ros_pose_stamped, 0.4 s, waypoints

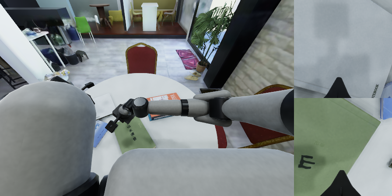R 385 201 71, 14 25 -96, 50 82 28, 0. L 513 421 69, 13 -47 -87, -59 -74 31, 0. Base. Camera 64 60 590, 69 0 -72, 0 -100 0
right_pose: {position: {x: 0.3852, y: 0.2013, z: 0.0710}, orientation: {x: 0.266, y: 0.953, z: 0.140, w: 0.034}}
right_gripper: {position: 0.0000}
left_pose: {position: {x: 0.5129, y: 0.4213, z: 0.0693}, orientation: {x: 0.923, y: -0.290, z: 0.136, w: 0.211}}
left_gripper: {position: 0.0000}
base: {forward: 0.0000, left: 0.0000, turn_left: 0.000}

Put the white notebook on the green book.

left_pose: {position: {x: 0.5129, y: 0.4211, z: 0.0695}, orientation: {x: 0.923, y: -0.290, z: 0.136, w: 0.211}}
base: {forward: -0.0051, left: 0.0197, turn_left: -0.031}
